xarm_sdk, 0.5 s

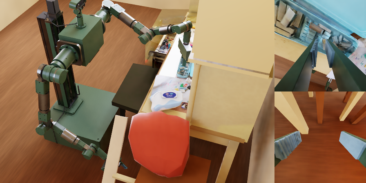R 493 -400 -556, 71 -1 -70, 0 -100 1, 86. L 718 151 49, 0 0 -100, 53 -85 0, 17. Base. Camera 987 -1458 1308, -25 68 -69, 94 34 0
right.set_servo_cartesian([493.4, -400.0, -556.3, 179.3, -45.6, 0.6])
right.set_gripper_position(850)
left.set_servo_cartesian([718.4, 151.2, 49.4, -179.8, 0.0, 32.2])
left.set_gripper_position(169)
base.move(0.0, 0.0, 0.0)

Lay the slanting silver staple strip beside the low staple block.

right.set_servo_cartesian([493.4, -400.0, -556.2, 179.3, -45.6, 0.6])
left.set_servo_cartesian([717.7, 144.2, 47.5, -179.8, -0.1, 36.0])
left.set_gripper_position(168)
